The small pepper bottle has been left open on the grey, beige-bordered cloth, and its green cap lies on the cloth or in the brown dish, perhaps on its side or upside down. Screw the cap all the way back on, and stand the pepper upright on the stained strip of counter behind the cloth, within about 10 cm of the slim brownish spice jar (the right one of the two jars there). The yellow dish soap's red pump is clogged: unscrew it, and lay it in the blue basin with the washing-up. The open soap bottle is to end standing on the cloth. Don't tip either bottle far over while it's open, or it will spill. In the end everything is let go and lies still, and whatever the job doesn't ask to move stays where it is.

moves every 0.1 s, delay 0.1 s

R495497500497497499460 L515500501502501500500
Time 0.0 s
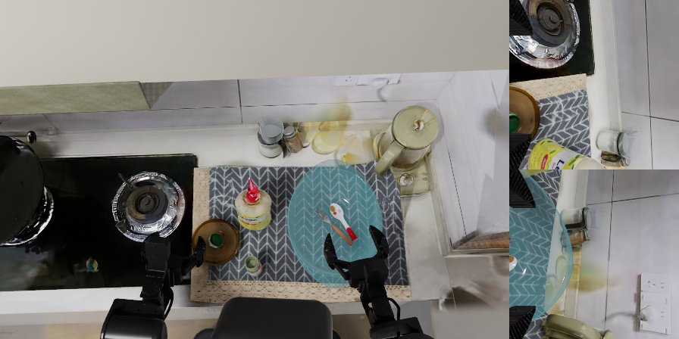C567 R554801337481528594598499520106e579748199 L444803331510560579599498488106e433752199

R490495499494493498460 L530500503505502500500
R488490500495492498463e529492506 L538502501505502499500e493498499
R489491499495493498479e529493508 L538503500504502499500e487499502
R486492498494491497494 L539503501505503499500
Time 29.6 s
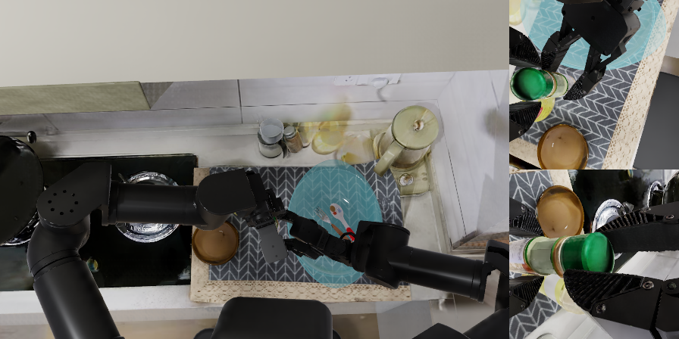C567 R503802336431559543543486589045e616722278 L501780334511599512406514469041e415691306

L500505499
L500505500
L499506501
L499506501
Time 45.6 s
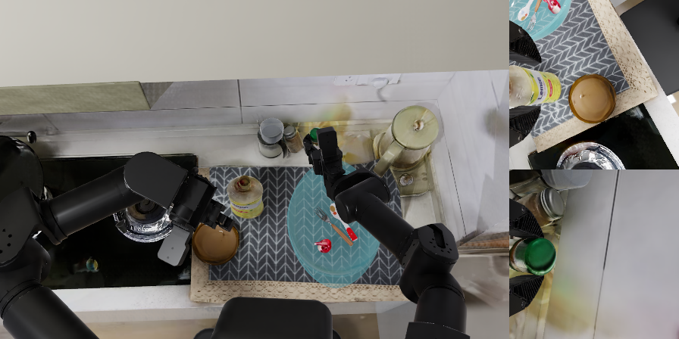C567 R539819412490556583598492518042e579739293 L471774331511599512411504545051e394697292

R502510499
R501509499
R501509499
R501509499
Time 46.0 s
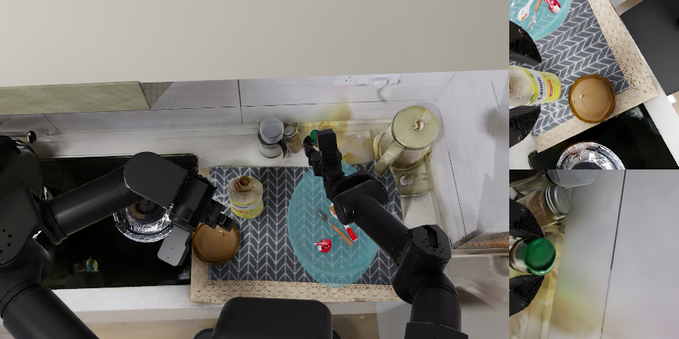C567 R539823412490556583598492517042e576740293 L471774331511599512411504545051e394697292

R502508499
R501505499
R501502500
R501502499
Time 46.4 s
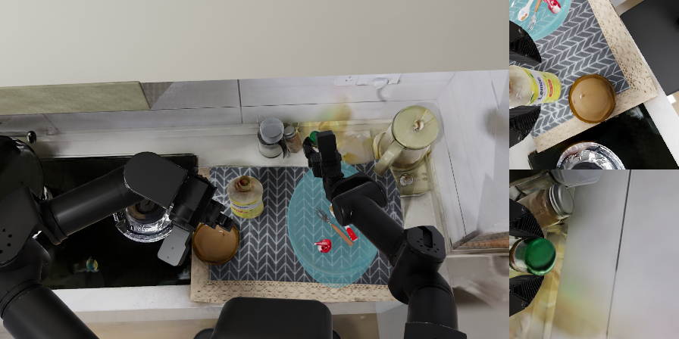C567 R539824412490555583598492517042e574741293 L471774331511599512411504545051e394697292

R501502499
R501502499
R501502499
R501502499
R501502499
R501501499
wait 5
R501501500500500500521
R501501500500500500521
R501501500500500500519
R498497502501500500508
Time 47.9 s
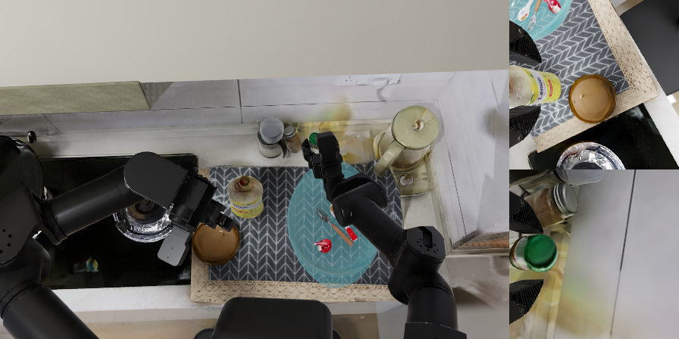C567 R539826411491556582598491517057e574741293 L471774331511599512411504545051e394697292

R499497502
R498497502
R498498501
R498498501
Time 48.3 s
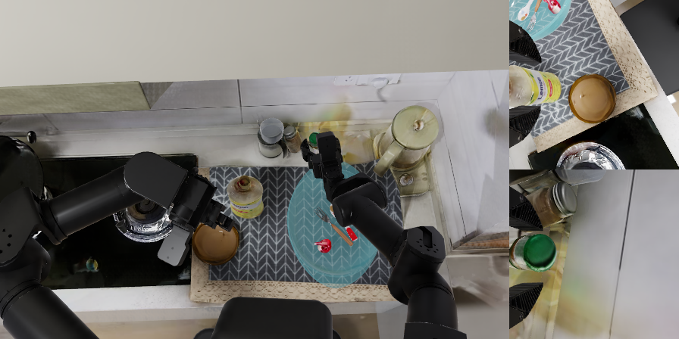C567 R539825411491556583598491517062e576741293 L471774331511599512411504545051e394697292

R500489490
R502479480
R504477474
R502476473
R501476473
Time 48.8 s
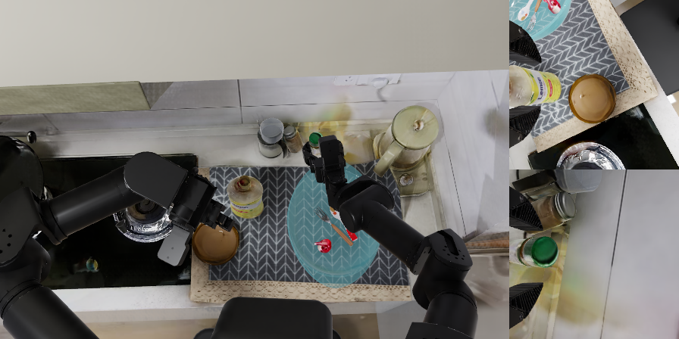C567 R540817404491555583598490517062e588739289 L471774331511599512411504545051e394697292

R502476473
R503476473
R503476474
R502486484
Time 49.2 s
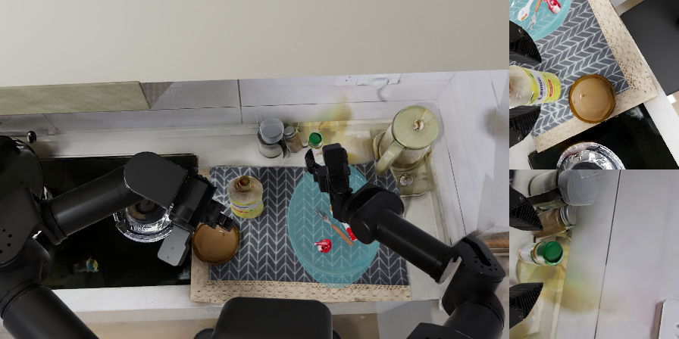C567 R541807394491555583598491517062e600736284 L471774331511599512411504545051e394697292

R501496494
R501501498
R502501499
R502501499
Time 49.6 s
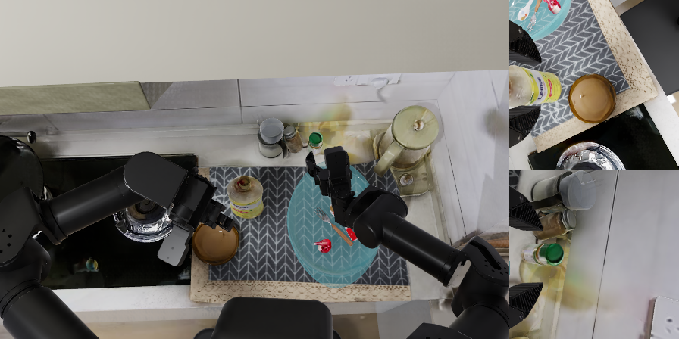C567 R541804391490555583598491518062e603734282 L471774331511599512411504545051e394697292

R502501499
hold
hold
hold
hold
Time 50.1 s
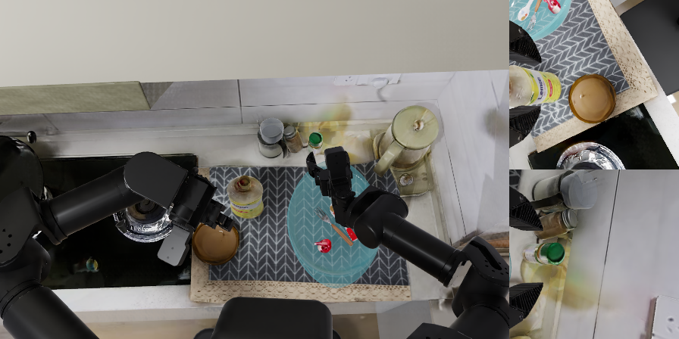C567 R541805391490555583598491517062e603734282 L471774331511599512411504545051e394697292

hold
hold
hold
hold
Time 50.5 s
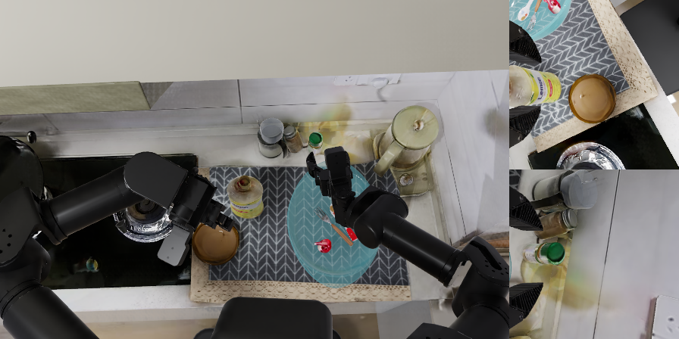C567 R541805391491555583598491517062e603734282 L471774331511599512411504545051e394697292

hold
hold
hold
hold
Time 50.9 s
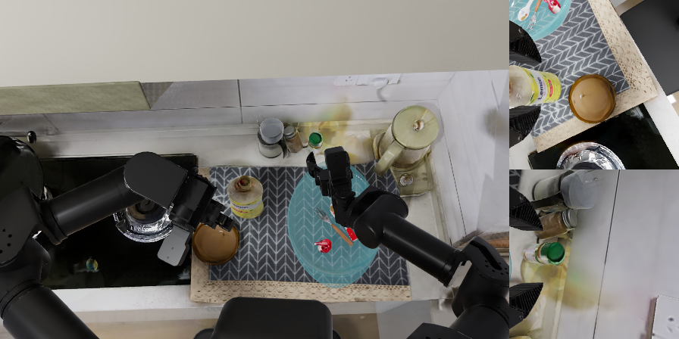C567 R541805391491555583598491517062e603734282 L471774331511599512411504545051e394697292

done
